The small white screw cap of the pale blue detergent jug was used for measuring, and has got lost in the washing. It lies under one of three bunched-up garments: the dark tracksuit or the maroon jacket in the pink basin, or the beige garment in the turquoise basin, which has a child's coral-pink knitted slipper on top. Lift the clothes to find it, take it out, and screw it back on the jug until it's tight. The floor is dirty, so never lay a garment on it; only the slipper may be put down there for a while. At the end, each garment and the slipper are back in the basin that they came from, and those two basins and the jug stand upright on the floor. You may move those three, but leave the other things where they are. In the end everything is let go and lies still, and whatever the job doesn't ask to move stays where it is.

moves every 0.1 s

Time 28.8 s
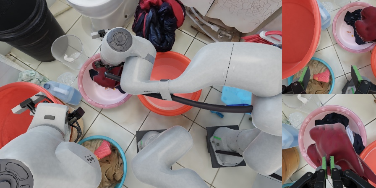C577 R457669324470593521588518543010e587588268 L432635255477593530579499561088e546590168

R463505490
R460505488
R458505486
R463504489
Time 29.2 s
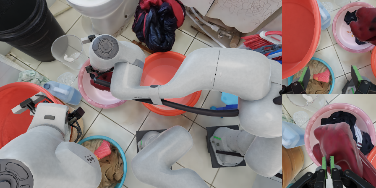C577 R448670318471593521588518543010e580593267 L432635255477593530579499561088e546590168

R463511488
R464519488
R472533493
R479545497
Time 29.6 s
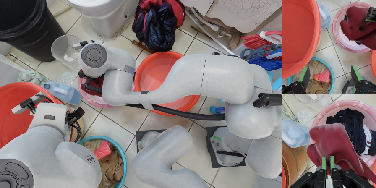C577 R440674313471593521588518543010e574598266 L432635255477593530579499561088e546590168

R486542501
R489545504
R491545505
R491538504
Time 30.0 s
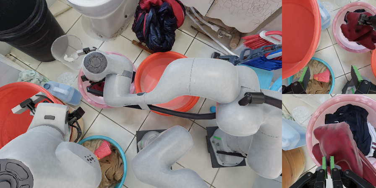C577 R439687314471594521589518542010e571604268 L432635255477593530579499561088e546590168

R492542501
R492546499
R494540500
R495544501
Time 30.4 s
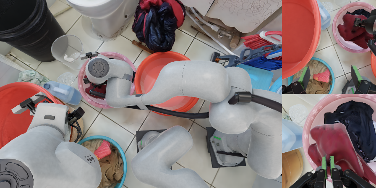C577 R438697314471593520589519542010e569609269 L432635255477593530579499561087e546590168

R498547503
R499548504
R499546504
R499539504
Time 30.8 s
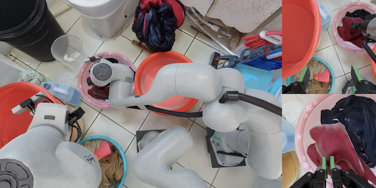C577 R439709314471593520589519542010e567613270 L432635255477593530579499561087e546590168

R498533503
R497526503
R497522504
R496517504
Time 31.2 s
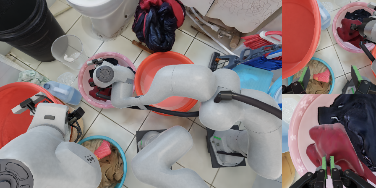C577 R439716315471594520589519542010e566617271 L432635255477593530579499561087e546590168

R496516504
R496516504
R496516504
R496517504
